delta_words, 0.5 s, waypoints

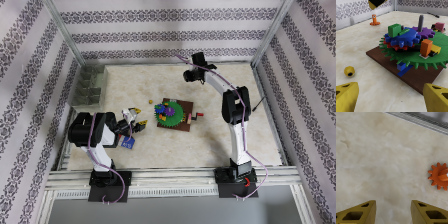R 122 848 740, -25 77 58, 92 -1 40, 34. L -144 871 474, 82 18 55, 55 3 -83, 65. Camera 957, -1 87 50, 100 1 0

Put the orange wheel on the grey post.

R right 59 down 22 away 45 tipaway 4 cw 15 tipleft 2 open 1
